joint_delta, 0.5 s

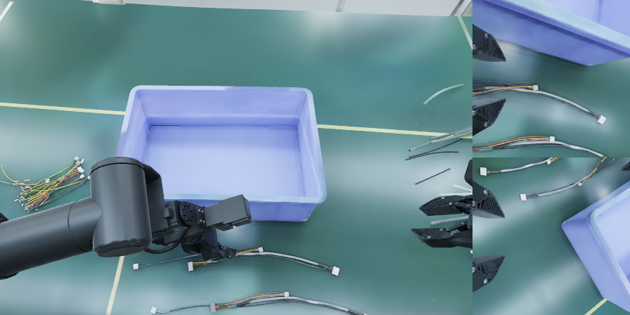R joints 40 -75 -43 -128 -29 53 61, 373 -363 222, 21 37 -91, 87 -49 0, 50. L joints -53 42 -66 -128 58 79 -4, 339 22 109, 11 -42 -90, -97 -24 -1, 50. Camera 164 -3 834, 47 3 -88, 5 -100 0

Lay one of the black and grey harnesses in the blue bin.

R500500500501500500500501 L421452386555473448461499
